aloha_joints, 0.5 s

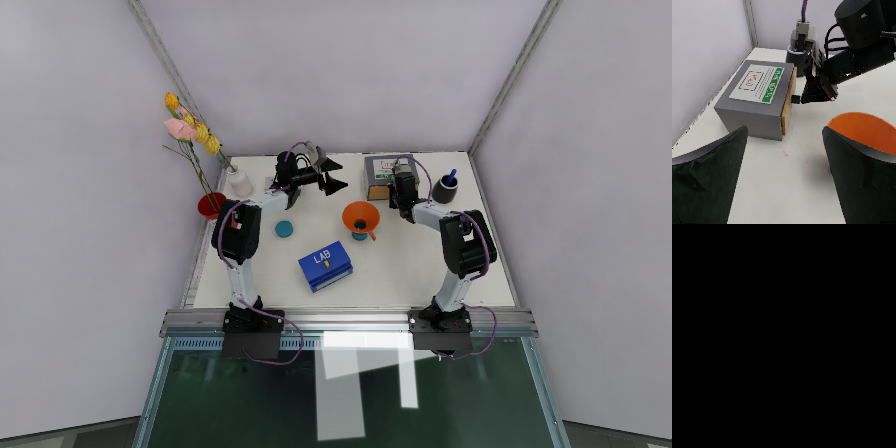R joints 17 104 58 8 10 7, 455 -196 72, 80 6 -60, -8 100 -1, 3. L joints -19 115 74 40 57 1, 451 8 220, 26 -97 0, -97 -26 0, 79. Camera -170 0 962, 50 3 -87, 0 -100 -3
[-0.324, 1.999, 1.292, 0.704, 0.992, 0.011, 0.91, 0.288, 1.811, 1.021, 0.132, 0.169, 0.125, 0.04]

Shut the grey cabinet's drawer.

[-0.324, 1.999, 1.292, 0.704, 0.992, 0.011, 0.92, 0.274, 1.904, 1.145, 0.116, 0.153, 0.091, 0.03]
